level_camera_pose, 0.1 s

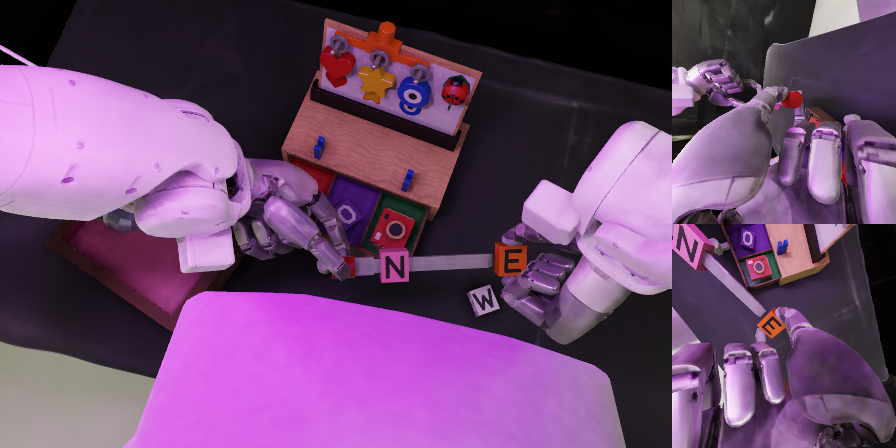R 187 616 138, -52 76 38, -4 -47 88, 31, tips -49 -75 199, -46 -116 198, -26 -77 97, -6 -78 92, 12 -86 82. L 7 623 131, 59 42 -69, -1 86 51, 18, tips -45 83 193, -43 113 194, -27 81 95, -5 83 90, 13 89 80. Camera 794, 0 96 28, 100 0 0
R547654285448576538496453588031t500500500i500500500m500500500r500500500l500500500 L502656283559542431499586551018t500500500i500500500m500500500r500500500l500500500

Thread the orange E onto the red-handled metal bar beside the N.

R546654285448576538496453588000 L502656283559542431499586551000
